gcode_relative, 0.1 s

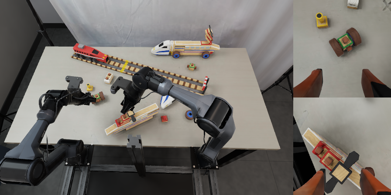R 178 54 203, 2 33 -94, 91 -40 -12, 46. L 230 277 163, 50 -5 -87, -11 -99 0, 50. Camera -192 -49 903, 50 3 -86, 3 -100 -2

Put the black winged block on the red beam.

T1 G91 G1 X1.5 Y-1.8 Z0.2 A1.1 B-0.1 C3.9 S45.1
T2 G91 G1 X0.0 Y0.0 Z0.0 A0.0 B0.0 C0.0 S51.7
